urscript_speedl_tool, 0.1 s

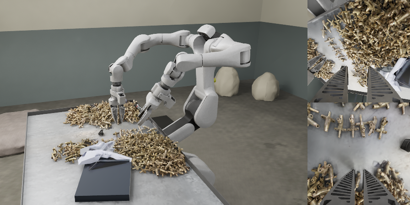R -223 776 1776, 1 100 0, -89 0 -45, 22. L -71 636 1483, -52 83 21, 1 25 -97, 56. Camera 804, 0 34 94, 100 0 0

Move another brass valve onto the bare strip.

speedl(in_tool([-0.013, 0.006, 0.010, 0.00, 0.00, 0.00]), a=5) # right
rq_move(206) # right
speedl(in_tool([0.000, 0.000, 0.000, 0.00, 0.00, 0.00]), a=5) # left
rq_move(135) # left
